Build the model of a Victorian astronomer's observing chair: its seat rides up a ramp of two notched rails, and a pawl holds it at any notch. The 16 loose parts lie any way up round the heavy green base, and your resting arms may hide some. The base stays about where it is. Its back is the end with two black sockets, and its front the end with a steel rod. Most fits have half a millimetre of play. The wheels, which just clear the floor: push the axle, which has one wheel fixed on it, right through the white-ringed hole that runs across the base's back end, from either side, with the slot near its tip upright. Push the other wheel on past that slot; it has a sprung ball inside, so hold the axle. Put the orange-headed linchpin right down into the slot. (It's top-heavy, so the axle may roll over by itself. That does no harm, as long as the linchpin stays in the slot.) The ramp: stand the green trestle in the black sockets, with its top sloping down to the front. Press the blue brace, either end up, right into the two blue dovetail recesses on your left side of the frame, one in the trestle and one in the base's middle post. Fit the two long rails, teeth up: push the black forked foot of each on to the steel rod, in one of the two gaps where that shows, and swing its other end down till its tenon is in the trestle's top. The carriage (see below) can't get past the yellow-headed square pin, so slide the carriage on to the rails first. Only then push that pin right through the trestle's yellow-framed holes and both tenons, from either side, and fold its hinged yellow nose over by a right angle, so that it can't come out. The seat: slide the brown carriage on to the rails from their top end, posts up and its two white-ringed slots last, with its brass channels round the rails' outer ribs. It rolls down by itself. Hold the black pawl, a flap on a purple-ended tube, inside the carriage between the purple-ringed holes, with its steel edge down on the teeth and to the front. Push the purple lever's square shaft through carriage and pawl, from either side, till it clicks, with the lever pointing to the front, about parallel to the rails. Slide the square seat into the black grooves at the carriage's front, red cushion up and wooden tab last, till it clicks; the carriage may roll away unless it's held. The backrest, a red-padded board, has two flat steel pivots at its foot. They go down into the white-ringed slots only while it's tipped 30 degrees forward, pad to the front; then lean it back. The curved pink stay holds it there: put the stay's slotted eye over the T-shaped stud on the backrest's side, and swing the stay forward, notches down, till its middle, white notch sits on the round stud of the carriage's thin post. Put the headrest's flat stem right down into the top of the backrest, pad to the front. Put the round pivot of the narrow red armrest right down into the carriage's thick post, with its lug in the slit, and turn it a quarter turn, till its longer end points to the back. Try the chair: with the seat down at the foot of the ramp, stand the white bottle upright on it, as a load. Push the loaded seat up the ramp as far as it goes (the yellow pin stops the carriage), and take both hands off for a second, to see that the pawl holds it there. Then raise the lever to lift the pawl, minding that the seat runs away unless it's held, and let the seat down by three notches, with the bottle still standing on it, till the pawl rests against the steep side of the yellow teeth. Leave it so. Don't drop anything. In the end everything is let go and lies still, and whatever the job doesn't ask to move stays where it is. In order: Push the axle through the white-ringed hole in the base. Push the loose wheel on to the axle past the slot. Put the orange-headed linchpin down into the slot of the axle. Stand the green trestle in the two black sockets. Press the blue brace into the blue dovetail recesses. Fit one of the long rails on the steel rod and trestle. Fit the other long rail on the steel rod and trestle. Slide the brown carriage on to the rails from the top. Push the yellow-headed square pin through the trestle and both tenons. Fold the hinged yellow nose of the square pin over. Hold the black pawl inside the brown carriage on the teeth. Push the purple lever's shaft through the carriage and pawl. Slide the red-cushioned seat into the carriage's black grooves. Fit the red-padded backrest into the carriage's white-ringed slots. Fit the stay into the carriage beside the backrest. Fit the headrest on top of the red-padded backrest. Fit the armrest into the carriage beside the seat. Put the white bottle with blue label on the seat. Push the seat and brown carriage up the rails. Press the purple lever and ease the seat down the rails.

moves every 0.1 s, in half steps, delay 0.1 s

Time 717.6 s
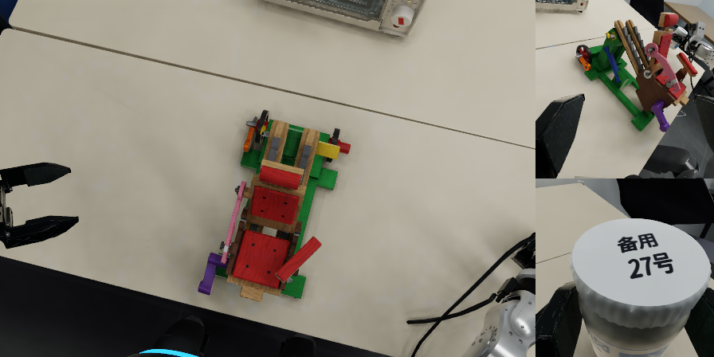C575 R607682279568525568571500429058e547673213 L440648285593526528537454419081e405625228

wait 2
R492488512504492499490 L512502497500508502500
R483472524508482498490 L525504492499516504500
R477462534512476497490 L534506488499522506500
R473458537512476497490 L536508486498522509500
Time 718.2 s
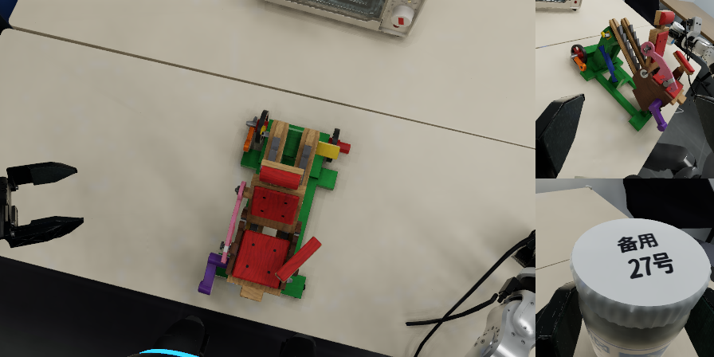C575 R606679281563523574576501435058e548672213 L444648284594527522532454417081e405625230

R458456542512468497490 L545514480498530511460
R445452547512460497490 L553522474499538513460
R458468534508470498490 L536518479500528510460
R453470529506470499490 L534516478503528512460
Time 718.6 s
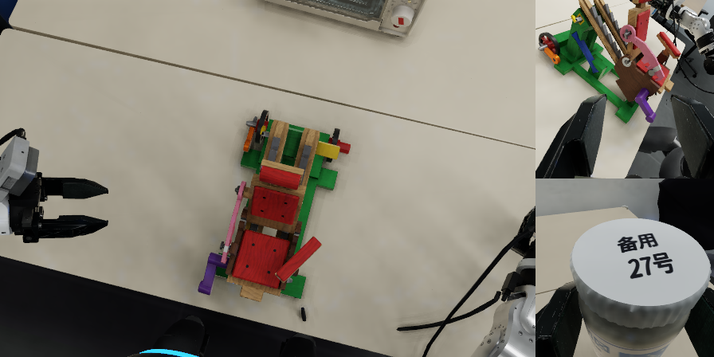C575 R599672288549517586587503450058e550670213 L452651280595532504519454413035e405627234

R443464531506464499490 L541520474503534514465
R454470525506472499490 L534514478502528510483
R451474521504472499490 L530516477505528511500
R440466524506464499490 L535518472507532513500
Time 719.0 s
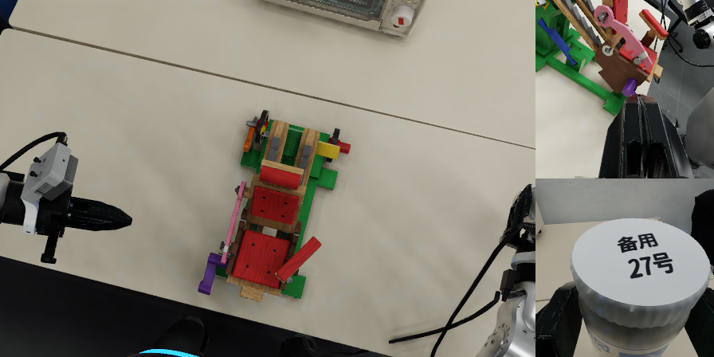C575 R591667292534514593594503466058e551668213 L457654277592537489507455411000e405628238

R453474519504472499490 L528514479507526511500
R450474513504470499490 L528514477510528510500
R438468514504464499490 L531516475513534511500
R423460511505456497490 L538520469518540514500
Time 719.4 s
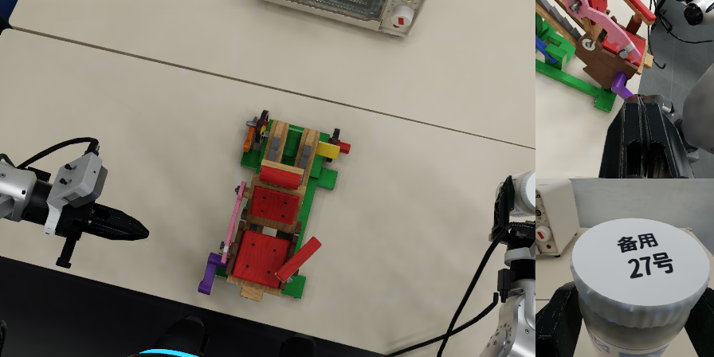C575 R581661295514511598599502485058e553666212 L464657272586543473492459409000e406630243

R420466508503454497490 L536518469520540514500
R418466502503454497490 L535518472523540513500
R420470498502456498490 L535518476525538511500
R418470492502454498490 L534514480531536509500
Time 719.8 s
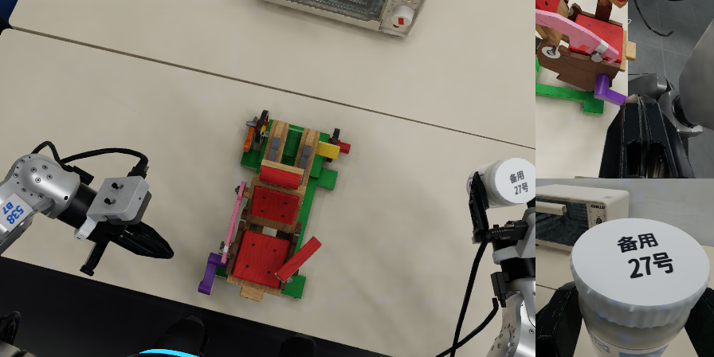C575 R567655296487510599599499513058e554663212 L470660266574552459472468410000e408633249

R419472486502454498490 L533512482532534507500
R422474481502454498490 L534508488535532502500
R421474477502456498490 L537508492539530499500
R425478470500456498490 L540504497542526495500
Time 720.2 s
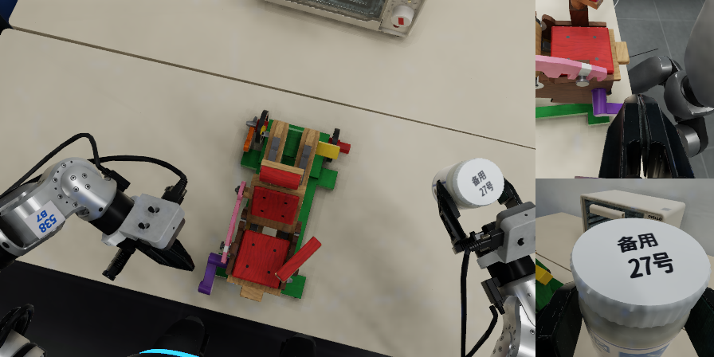C575 R553651293461511591592496540058e556660211 L477662264565561455456483412000e411634254

R427480465499456496490 L541502499543524490500
R432484460497456497490 L544500502544518486500
R433488458495456497490 L546498506545514482500
R436490453493456497490 L549494509544510476500
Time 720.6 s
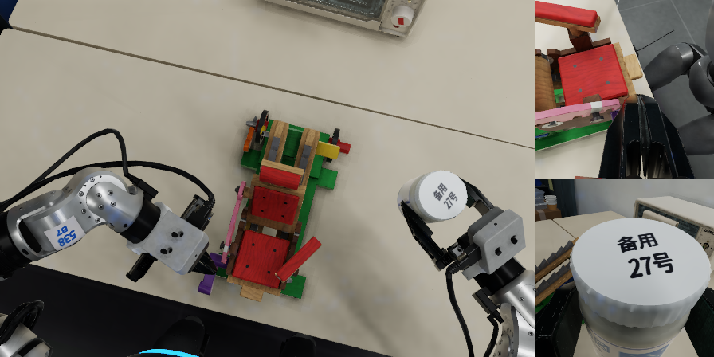C575 R540648286437514577577494564058e558657210 L484663263565566463446507416000e414635258

R440490450493456497490 L552490511543508474500
R445490447493458497490 L563500508537502473500
R451492445493460497490 L575508504533500472500
R469494462496472499490 L558510501522498481500
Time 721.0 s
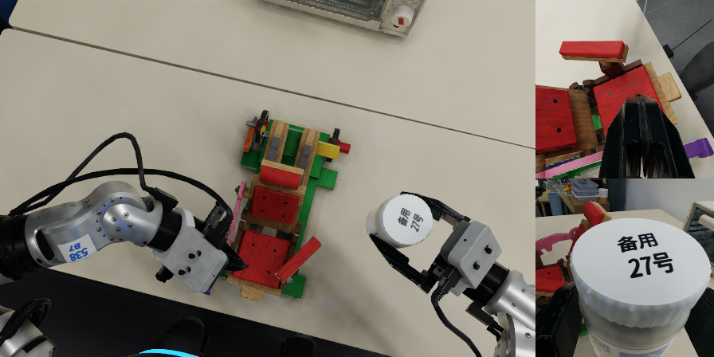C575 R529646276420520557557494582058e559654210 L495663265576561476448533421000e416637260

R475496463496476499490 L527506502514500491500
R477496462494476499490 L507502503508500498500
R477494460494474499490
R486492476497484503490
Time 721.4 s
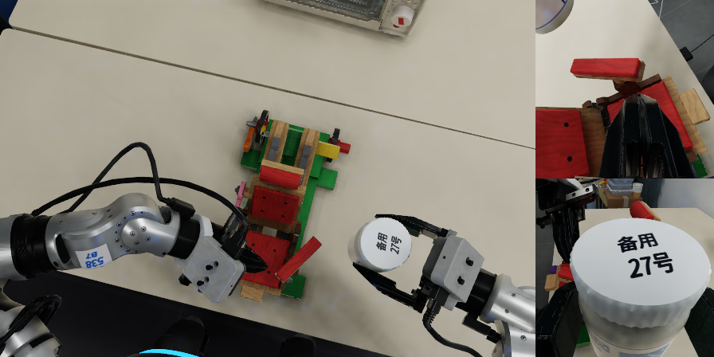C575 R524647269413525542542496591058e559652209 L498664265578559479450538422000e418639262

R492494481498488502490
R492494481498488502490
R494494481498488500490
R494494483497490503490
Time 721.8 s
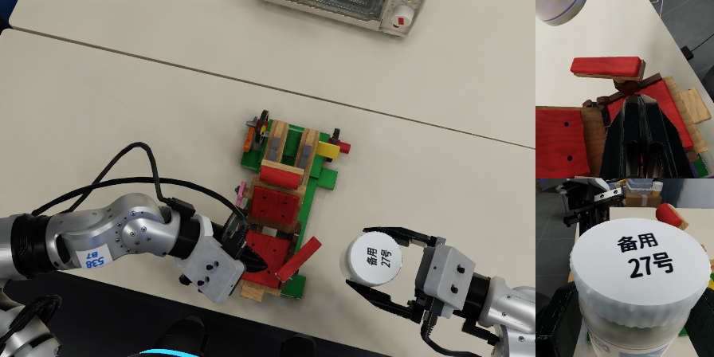C575 R521646266410526534534497594058e559651209 L498664265578559480450539423000e418639262

R496494484497492503490
R497494486497492503490
R497496486498492502490
R498494490498494502490e502484491
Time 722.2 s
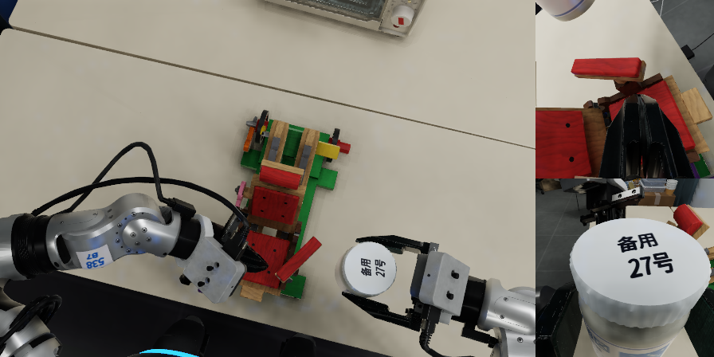C575 R520646263408528528528498596058e560650208 L498664265578559480450539423000e418639262

R501494494e502484491
R502494500
R505494505501502506490
R505494505501504506490
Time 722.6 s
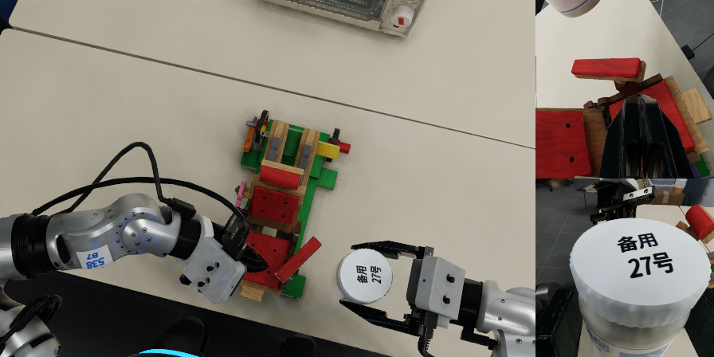C575 R519646261408529525525499597058e560648207 L498664265578559480450539423000e418639262

R507494505501504506490
R507492505501504506490
R507492505
R507492505
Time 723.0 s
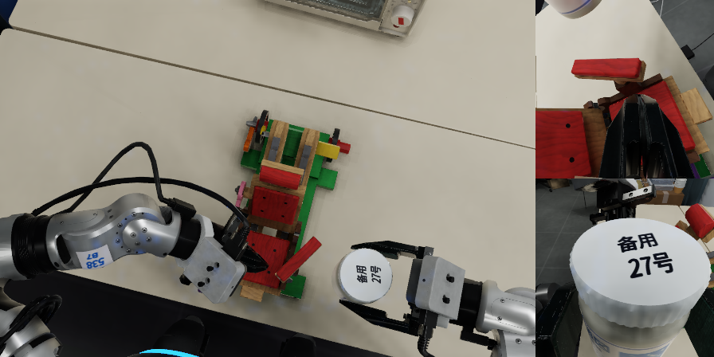C575 R519646261407528525526499597058e560648207 L498664265578559480450540423000e418639262

R507492505
R507494505
R505492505
R505494503
R505496503
R505496503
R505496503
R505496503
R505496503
R505496503
R505496503
hold
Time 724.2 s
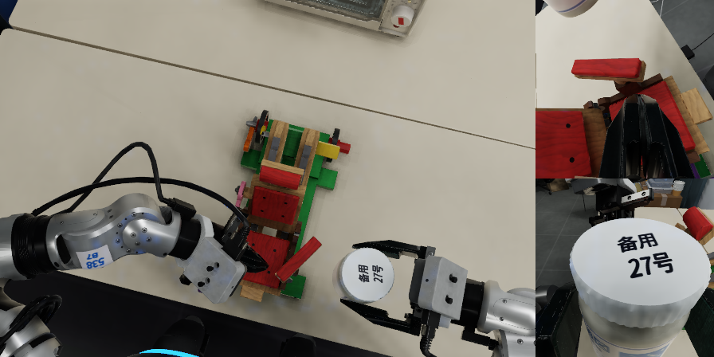C575 R519646262407527526527499596058e560648207 L498664265578559480450540423000e418639262

hold
hold
hold
L506500499
L512500499
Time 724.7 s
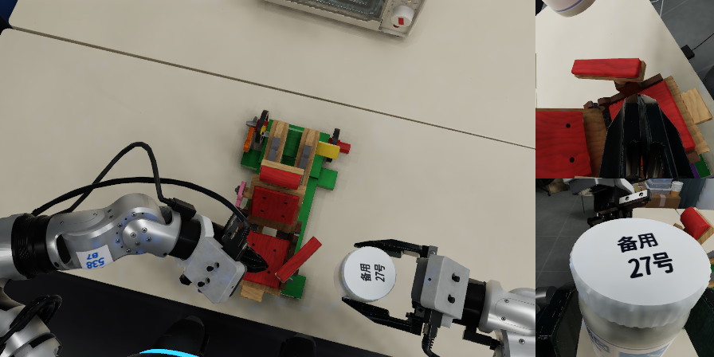C575 R520646262407527526527499596058e560648207 L499663265578559479450540423000e419639263

L516502500
L511504502
L506504501
L506502501
